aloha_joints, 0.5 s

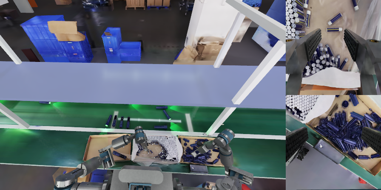R joints 142 -47 -94 -116 72 140 1, 334 -410 217, 20 6 -98, 59 -80 7, 92. L joints -125 -106 154 -86 -30 103 13, 388 -20 90, 0 -19 -98, -100 -3 1, 42. Camera -58 -16 1302, 67 4 -74, 4 -100 -1
[-2.186, -1.851, 2.689, -1.500, -0.529, 1.803, 0.227, 0.45, 2.471, -0.818, -1.637, -2.032, 1.255, 2.444, 0.017, 0.99]

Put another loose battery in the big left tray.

[-2.165, -1.847, 2.710, -1.494, -0.502, 1.777, 0.216, 0.62, 2.471, -0.818, -1.637, -2.032, 1.255, 2.444, 0.017, 0.99]
